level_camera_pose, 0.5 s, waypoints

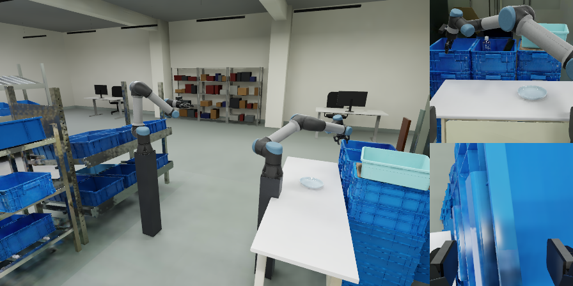R 1230 640 2122, 41 89 19, 83 -28 -48, 58. L -235 314 2291, 92 11 -36, -37 1 -93, 85. Camera 863, 0 29 96, 100 0 0
R808660781541589519583472452058 L441578823592511464463501407085

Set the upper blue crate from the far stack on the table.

R811670783547587513579465450008 L441578823592511464463500407085
